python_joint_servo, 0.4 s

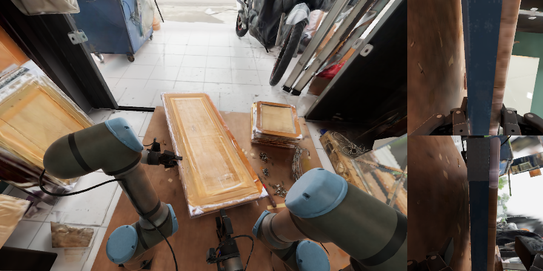R joints 52 -94 -147 -109 37 92, 155 -21 135, 96 27 -9, 13 -15 98, 87. L joints -55 -111 -122 -115 35 74, 416 202 134, 3 -99 -10, 12 -10 99, 42. Camera -60 40 954, 63 4 -77, 7 -100 0
right.servo_j([0.902, -1.643, -2.568, -1.896, 0.653, 1.609])
right.gripper.move(0.087)
left.servo_j([-0.958, -1.946, -2.127, -2.006, 0.616, 1.284])
left.gripper.move(0.042)

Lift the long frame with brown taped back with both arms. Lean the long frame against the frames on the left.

right.servo_j([0.860, -1.642, -2.576, -1.881, 0.612, 1.596])
right.gripper.move(0.088)
left.gripper.move(0.002)
